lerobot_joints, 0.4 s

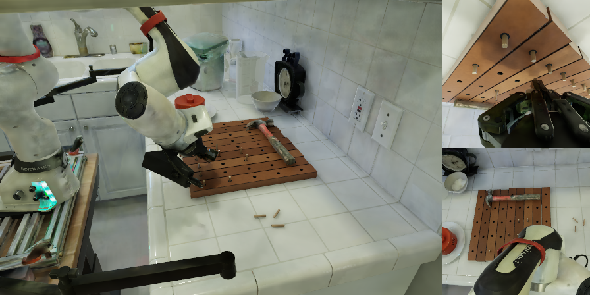R joints -19 0 -9 -147 71 137 -130, 460 -121 52, 48 47 -74, -68 73 3, 4. Camera 344 -796 500, 19 83 -52, 97 -23 0
{"j1.pos": -19.2, "j2.pos": 0.1, "j3.pos": -9.2, "j4.pos": -147.2, "j5.pos": 71.2, "j6.pos": 136.9, "j7.pos": -130.3, "grip.pos": 5}

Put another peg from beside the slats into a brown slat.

{"j1.pos": -18.1, "j2.pos": 2.0, "j3.pos": -10.6, "j4.pos": -144.4, "j5.pos": 72.5, "j6.pos": 134.6, "j7.pos": -133.1, "grip.pos": 0}
